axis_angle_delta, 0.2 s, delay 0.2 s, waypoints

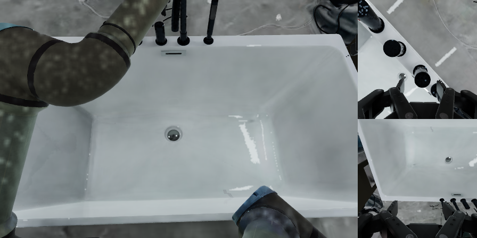R 376 -376 977, 48 -2 -88, 0 100 -2, 88. L 817 56 680, -3 -6 -100, 73 -69 2, 66. Camera 73 7 1309, 45 -3 -89, -3 -100 1

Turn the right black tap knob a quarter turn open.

left position: 0.5 -0.3 -0.8; rotation: 0.13 0.26 -0.96 4.2; gripper: 6.6
